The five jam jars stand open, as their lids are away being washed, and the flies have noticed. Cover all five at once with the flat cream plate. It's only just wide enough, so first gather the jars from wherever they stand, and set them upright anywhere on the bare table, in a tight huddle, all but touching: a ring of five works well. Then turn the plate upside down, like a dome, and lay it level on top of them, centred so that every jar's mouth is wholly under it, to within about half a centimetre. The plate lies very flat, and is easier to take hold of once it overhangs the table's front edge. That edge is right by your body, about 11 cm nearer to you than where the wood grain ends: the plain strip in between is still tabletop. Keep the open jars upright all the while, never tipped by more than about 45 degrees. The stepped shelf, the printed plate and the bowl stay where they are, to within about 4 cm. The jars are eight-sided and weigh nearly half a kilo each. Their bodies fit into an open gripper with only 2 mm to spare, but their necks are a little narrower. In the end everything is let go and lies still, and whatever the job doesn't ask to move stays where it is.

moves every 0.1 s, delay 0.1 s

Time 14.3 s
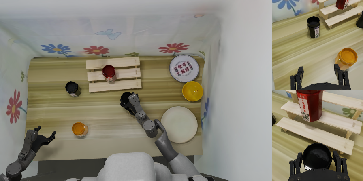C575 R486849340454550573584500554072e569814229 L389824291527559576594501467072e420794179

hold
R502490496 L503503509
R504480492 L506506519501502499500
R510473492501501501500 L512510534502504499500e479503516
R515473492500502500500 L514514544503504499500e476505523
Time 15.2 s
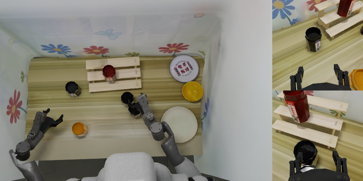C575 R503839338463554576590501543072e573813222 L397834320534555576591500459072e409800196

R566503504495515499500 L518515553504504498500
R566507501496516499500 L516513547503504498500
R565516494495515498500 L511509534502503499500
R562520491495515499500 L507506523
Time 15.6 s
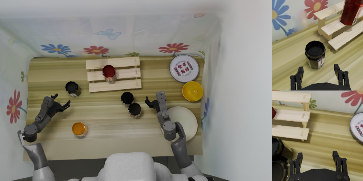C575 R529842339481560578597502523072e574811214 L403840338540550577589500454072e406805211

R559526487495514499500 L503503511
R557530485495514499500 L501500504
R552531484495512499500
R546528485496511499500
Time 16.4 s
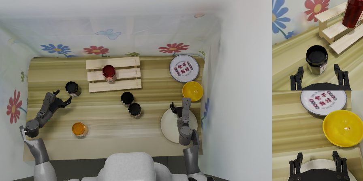C575 R561859332503567574600500496072e574808204 L404841341540550577589500454072e405805215

hold
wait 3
L503504507
L507509514
L511511520
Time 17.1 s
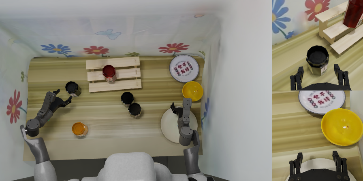C575 R562859332504567574600500495072e574807204 L404842343539551577589501454072e406806217

L513513521
L512512520
L511511518
L509509515
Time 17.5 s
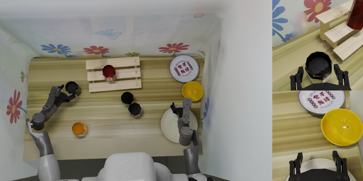C575 R562859332504567574600500495072e574807204 L408847351539551577589500454072e407808224

L509508513
L506504507500501499471
L503501502500501499471
L500500500500500500479
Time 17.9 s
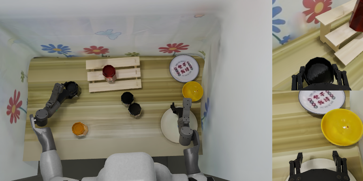C575 R562859332504567574600500495072e574807204 L410849355540550577589500454065e408808227

L501500500500500500479
L501500500500500500479
hold
L501489498
L502479497
L505479487501502500490
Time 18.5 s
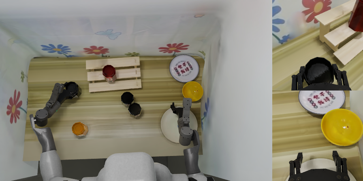C575 R562859332504567574600500495072e574807204 L411847354540551576589499454065e408808225

L509485476502504500490
L522496463500506500490
L532498458500507500490
L545499467501509499490
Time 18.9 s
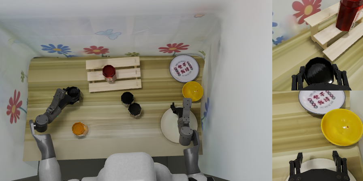C575 R562859332504567574600500495072e574807204 L419844341545551573585500447065e408808217

L550499478501510499490
L561499489501512500490
L570499493501513500490
L570497497501512499490
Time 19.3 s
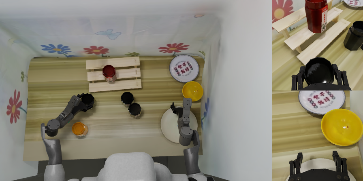C575 R562859332504567574600500495072e574807204 L442846335556551565576500435065e412809212

L565496499501511499490
L547496501501508499490
L533495501501506499490
L514496502
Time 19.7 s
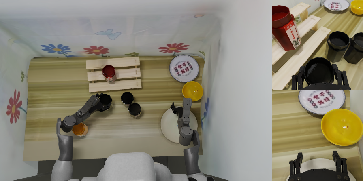C575 R562859332504567574600500495072e574807204 L462846335563551558568499426065e415811216

L505496502
L501497502
L501497502
L501497502
L500497501
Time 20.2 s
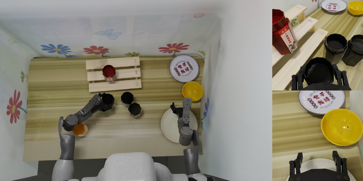C575 R562859332504567574600500495072e574807204 L463845336564551558567500426065e415811217

L500498501
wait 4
L508502498
L516505497
L522508494
L522510493
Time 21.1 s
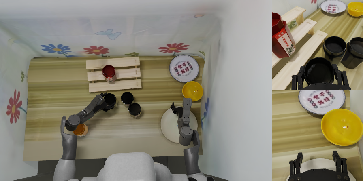C575 R562859332504567574600500495072e574807204 L468846335564550558567500426065e417812217

L515510495
L508509497
L502507499500499500514
L501505498500499500508
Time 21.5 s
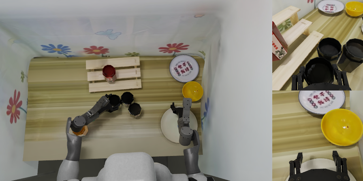C575 R562859332504567574600500495072e574807204 L472848335564550558567500426065e419813216

L500504498499500500507
L499505497
L499505498
L498505498
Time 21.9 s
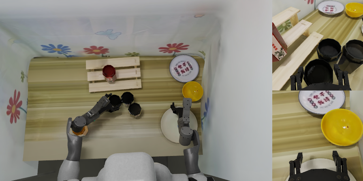C575 R562859332504567574600500495072e574807204 L473848335564549559567500426072e420813216

L499504498
L499503499
L500502499
hold
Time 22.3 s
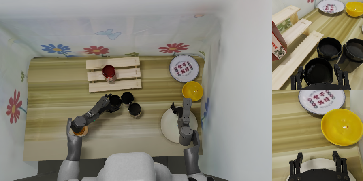C575 R562859332504567574600500495072e574807204 L472849335564550558567499426072e420813216

hold
hold
L496490496
L492479493
L486473490502500500500
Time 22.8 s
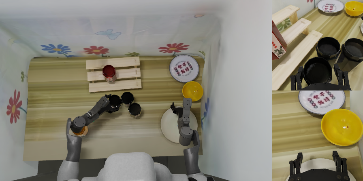C575 R562859332504567574600500495072e574807204 L471845333564550558567499426072e418812214

L482474487502500499500
L469486478504500495500
L458495471506499493500
L447505463506498492500
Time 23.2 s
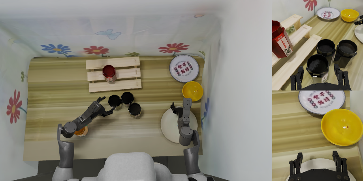C575 R562859332504567574600500495072e574807204 L458838322568540561567500425072e415807202

L443505460507499491500
L439508458504499495500
L439507459
L441505460496499505500
